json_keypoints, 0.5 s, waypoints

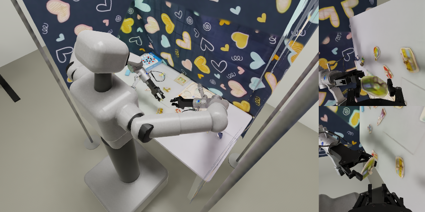R 368 -82 132, -36 85 -39, 12 -37 -92, 21. L 344 3 126, -1 -86 -51, 3 51 -86, 57. Camera -247 -557 1118, 43 42 -80, 70 -72 0
{"right": {"points": [410.6, -183.4, 178.9, 365.0, -74.0, 151.3, 370.1, -89.1, 113.5]}, "left": {"points": [345.3, 106.3, 187.1, 345.7, 22.9, 92.6, 343.1, -16.5, 159.0]}}

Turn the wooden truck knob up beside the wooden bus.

{"right": {"points": [396.1, -187.9, 163.7, 359.2, -72.5, 151.3, 358.3, -84.9, 110.9]}, "left": {"points": [331.2, 106.1, 160.2, 345.3, -1.3, 105.3, 342.6, -13.1, 140.0]}}
